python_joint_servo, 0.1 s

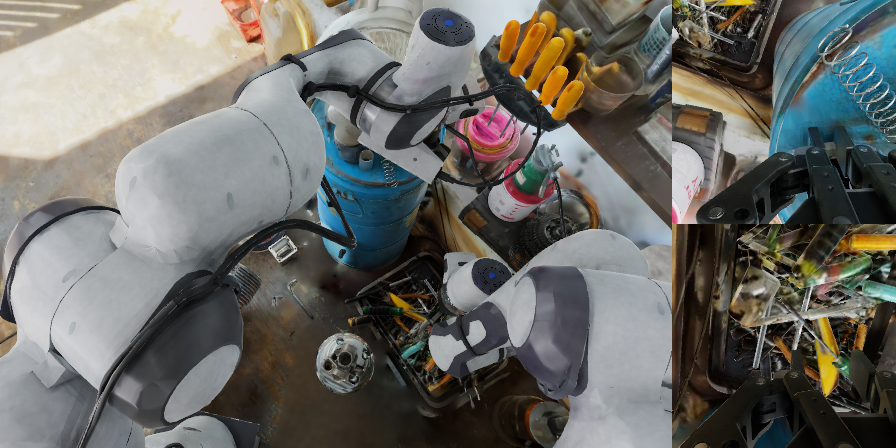R joints -1 40 -1 -143 -32 186 -25, 407 -199 222, 3 4 -100, -82 57 0, 39. L joints -9 25 -20 -97 11 123 -11, 607 -44 554, 5 -1 -100, 39 92 1, 14. Camera 162 1 1286, 36 9 -93, 20 -98 -1
right.servo_j([-0.012, 0.703, -0.010, -2.499, -0.564, 3.241, -0.435])
right.gripper.move(0.039)
left.servo_j([-0.159, 0.431, -0.346, -1.692, 0.188, 2.145, -0.189])
left.gripper.move(0.014)

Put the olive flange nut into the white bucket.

left.servo_j([-0.156, 0.419, -0.350, -1.690, 0.180, 2.127, -0.184])
left.gripper.move(0.000)
